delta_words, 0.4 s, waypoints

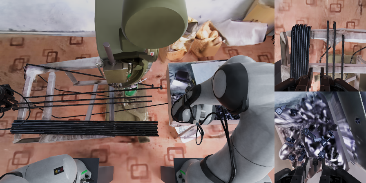R 309 1048 293, 1 100 0, 95 -1 -32, 28. L -588 786 259, 1 100 0, -6 0 100, 19. Camera 1130, 0 92 38, 100 0 0

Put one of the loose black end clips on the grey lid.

R down 1 near 1 tipaway 0 close 28 L right 0 tipaway 0 close 1
